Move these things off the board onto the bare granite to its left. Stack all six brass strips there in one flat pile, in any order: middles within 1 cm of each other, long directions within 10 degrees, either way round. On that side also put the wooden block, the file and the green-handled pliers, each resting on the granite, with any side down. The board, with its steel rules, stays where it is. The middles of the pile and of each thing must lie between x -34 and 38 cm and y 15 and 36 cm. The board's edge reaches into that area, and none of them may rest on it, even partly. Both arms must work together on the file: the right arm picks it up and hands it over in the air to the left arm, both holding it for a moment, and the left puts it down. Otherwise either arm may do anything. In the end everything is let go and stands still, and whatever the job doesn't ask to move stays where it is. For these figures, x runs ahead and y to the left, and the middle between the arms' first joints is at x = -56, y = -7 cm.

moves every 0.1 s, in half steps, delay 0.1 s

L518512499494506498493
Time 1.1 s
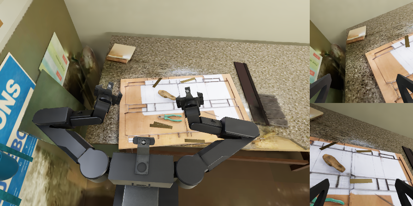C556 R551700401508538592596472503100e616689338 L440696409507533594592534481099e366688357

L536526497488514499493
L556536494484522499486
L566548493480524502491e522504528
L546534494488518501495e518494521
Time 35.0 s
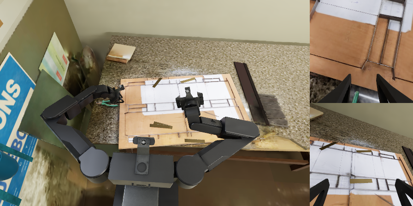C556 R551700401508538592596472503100e616689338 L451752426555581518531500405038e373692365

L570488442500520506500
L557488455500516504500
L555488458500516502500
L553490456500514504500
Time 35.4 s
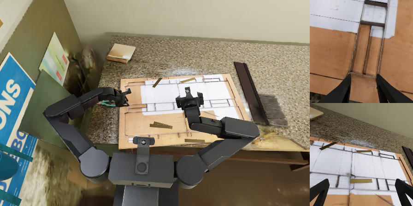C556 R551700401508538592596472503100e616689338 L460752418554583513524500403038e376691368

L568490445500518506500
L555488454500516502500
L551488456500516502500e519502517
L549492456500514506500
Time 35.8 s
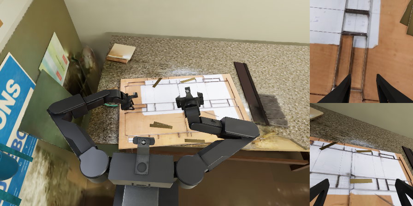C556 R551700401508538592596472503100e616689338 L468752412551586508516500401038e380691371

L570490444500518504500
L556490451500516502500
L551494454500516502500
L549498454500514504500
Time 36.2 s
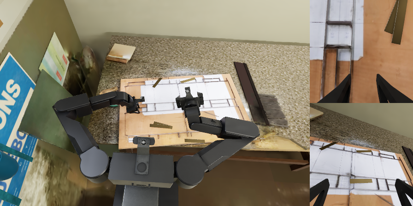C556 R551700401508538592596472503100e616689338 L479751404549587504508500400038e386691376

L564498443500518504500
L550498450500516504500
L543510455500514504500
L543522459500512504500
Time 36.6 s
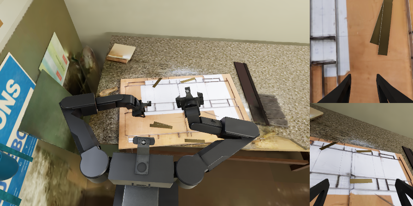C556 R551700401508538592596472503100e616689338 L488752397547588501501500400038e392691380

L550524452500516506500
L543522455498514504500
L527524464498510504500
L518524473500506502500
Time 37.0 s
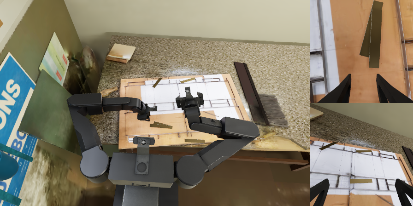C556 R551700401508538592596472503100e616689338 L496755391545590498494501400038e399692384

L516522475500506502500
L514518475498508502500
L513514481498506502500
L511512485
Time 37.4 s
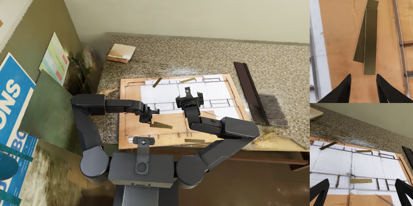C556 R551700401508538592596472503100e616689338 L499758388543590497492501400038e403694385

L509514487500504502500
L509514485
L511514485
L507510487
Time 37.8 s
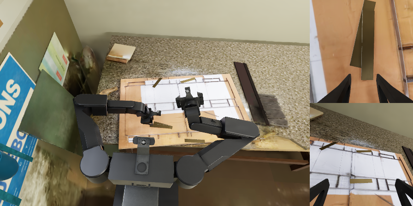C556 R551700401508538592596472503100e616689338 L500760387542591497491501400038e405695386

L501506490
L499502492
L499502492
L499502492
L499502492
L500502494
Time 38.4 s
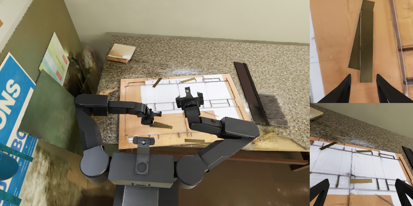C556 R551700401508538592596472503100e616689338 L501761386542591497490501400038e405696387

hold
hold
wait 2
L498510498500502500500
L496522496
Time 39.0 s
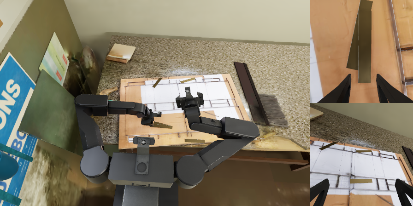C556 R551700401508538592596472503100e616689338 L501762386542591497490501401038e405697387

L496528494
L496526498
L498518502
L498514504
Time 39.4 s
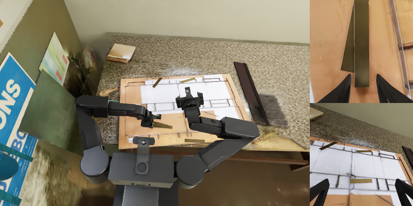C556 R551700401508538592596472503100e616689338 L500767384542591496488501401038e406699387

L498512506
L498512506
L499510508
L498512506
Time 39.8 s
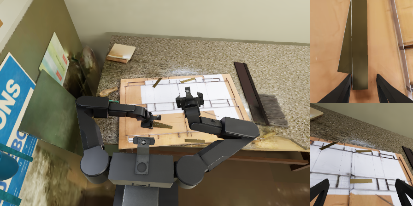C556 R551700401508538592596472503100e616689338 L500768384542591496488501401038e406700387

L498510506
L498510506
L498510506500498502474
L498510506500498502474
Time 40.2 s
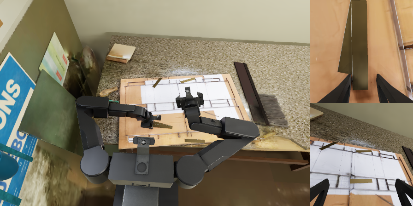C556 R551700401508538592596472503100e616689338 L500768383543590495487501401025e406700387

L499510508498496502485
L499510510500496500490
L499510510498496500490
L497510510500496502490
L497502510
L497492508
L499472508
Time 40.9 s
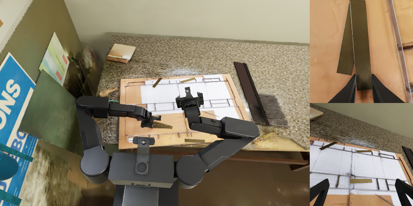C556 R551700401508538592596472503100e616689338 L500768383542590495488500401023e406699387

L499454508
L501436510
L503416510
L503436510
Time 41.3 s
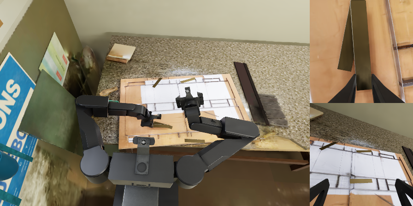C556 R551700401508538592596472503100e616689338 L500761383541591494489498401023e405697387

L501466508
L496486504
L496488504
L496488504
L496488504
L496488504
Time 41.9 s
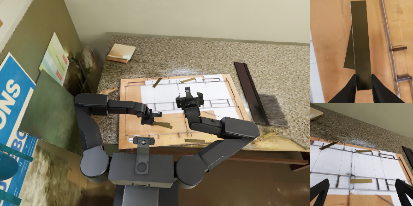C556 R551700401508538592596472503100e616689338 L500758384542591495489500401023e405694386

L498490504
L500492504
hold
hold
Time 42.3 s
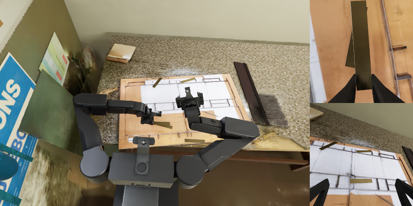C556 R551700401508538592596472503100e616689338 L500757384542591496489500401023e403693385

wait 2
L474494504
L450486508498502500490
L429484516498502500490
L427486520
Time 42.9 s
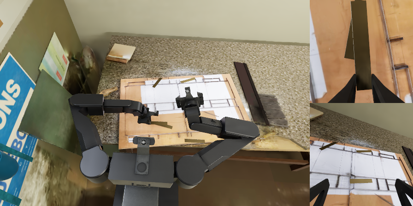C556 R551700401508538592596472503100e616689338 L490754385542591494486499401023e396691382

L437490517500500502490
L437494515500502502490
L433498515
L423502522500500502490
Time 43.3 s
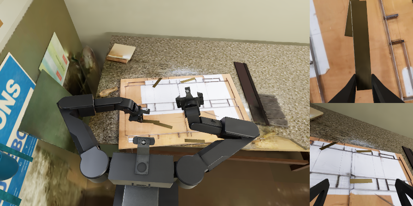C556 R551700401508538592596472503100e616689338 L479752386541591492483499402023e387689376

L450504522
L452506526
L439506521500500502490
L418506526500498502490
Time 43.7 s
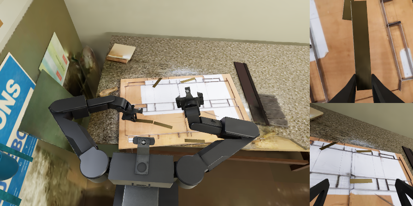C556 R551700401508538592596472503100e616689338 L467752387541591490479498402023e378688370

L442506531502494502490
L450508526
L439508521500502502490
L418508526
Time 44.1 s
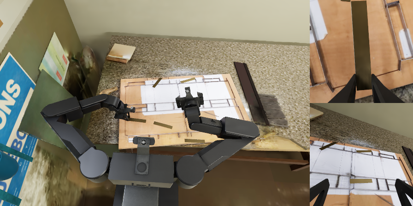C556 R551700401508538592596472503100e616689338 L456752389541591489477499403023e372688363

L440506531500492504490
L446506524
L439506519500502502490
L420508526
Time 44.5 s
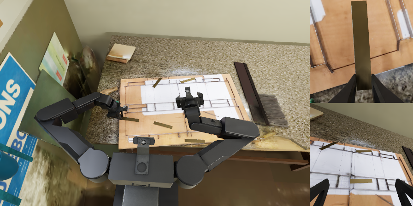C556 R551700401508538592596472503100e616689338 L444752391540591488475498403023e367688358

L442506527500492502490
L446508524500496502490
L437508521
L420510528500496502490
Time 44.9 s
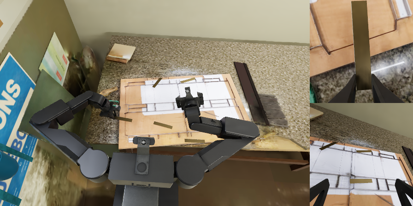C556 R551700401508538592596472503100e616689338 L435752393540591488473499404023e364688354

L440510523500494504490
L448522522
L443536516498500502490
L429546518494498500490
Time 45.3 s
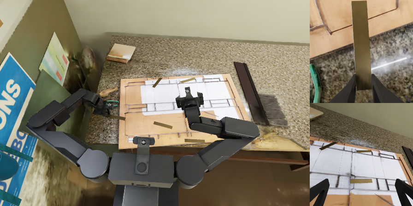C556 R551700401508538592596472503100e616689338 L424754397538592489471500404023e361689351

L449534514496494500490
L463534513498492500490
L468540506
L464548505494496500490
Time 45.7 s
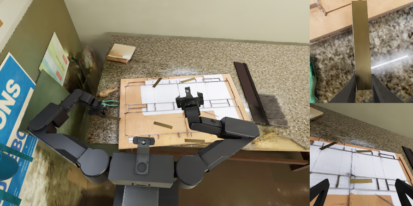C556 R551700401508538592596472503100e616689338 L417759399538592489472501404023e360694349

L468540504496496500490
L479526508
L486526503e502500504
L486528501e504496506
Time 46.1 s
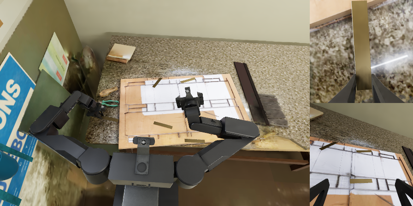C556 R551700401508538592596472503100e616689338 L413764399540591489472500404023e359698349

L486528497494500504490
L490518505
L492520505
L492524503
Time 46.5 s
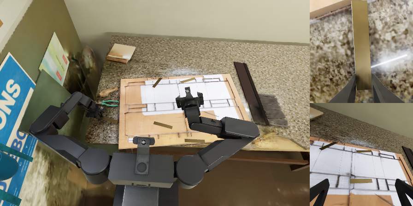C556 R551700401508538592596472503100e616689338 L411766400538592489472500404023e360698349

L494528498
L496520498e505494508
L498514500e505490508
L494512498
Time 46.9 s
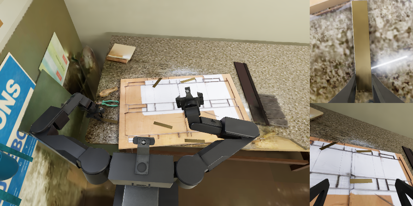C556 R551700401508538592596472503100e616689338 L410770398539591487472498404023e360699349

L500504504
L498506504
L502504502
L500506502
L502504502
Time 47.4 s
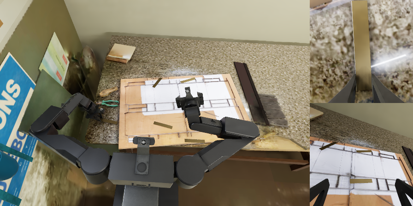C556 R551700401508538592596472503100e616689338 L410770399538592487472498404023e360698349

hold
hold
hold
hold
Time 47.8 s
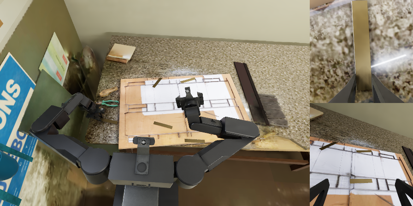C556 R551700401508538592596472503100e616689338 L410770399538592487472498404023e360698350

L498500500500498500490
L496498500
L496498498
L496498498
L496498498500498500516
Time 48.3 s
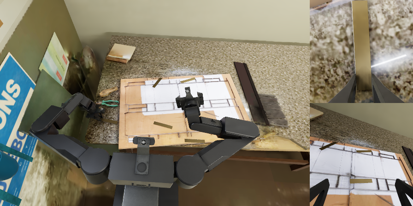C556 R551700401508538592596472503100e616689338 L410770399538592487473498404022e360698350

L496498498500498500516
L498498498500498500513
L498496500
L498496500
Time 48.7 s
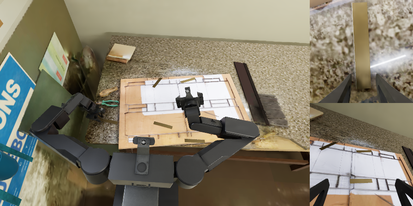C556 R551700401508538592596472503100e616689338 L410770399538592487473497404037e360698350

L498496500
hold
L508474497
L518450495
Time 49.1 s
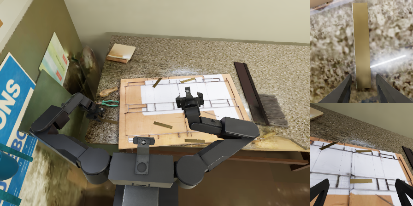C556 R551700401508538592596472503100e616689338 L411769399539591486474496403037e360696350

L532428496
L549424486e512428505
L557444484502506504500e519434513
L567464483500508504500
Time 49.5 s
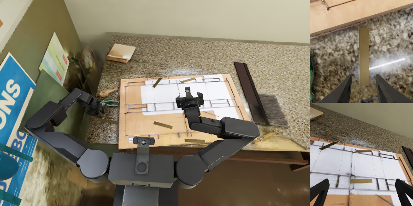C556 R551700401508538592596472503100e616689338 L418753399539591491478500402037e362687350

L571480478498510504500
L575492480498510504500
L579488484500508502500
L585494479500510502500
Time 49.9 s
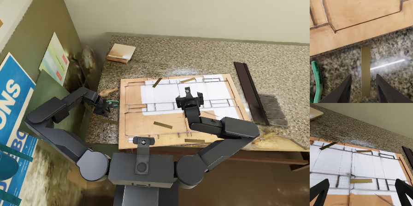C556 R551700401508538592596472503100e616689338 L431751398538592490478499403037e365680354

L559498481500510502500
L557500480498510502500
L567502485
L587500481500510502500
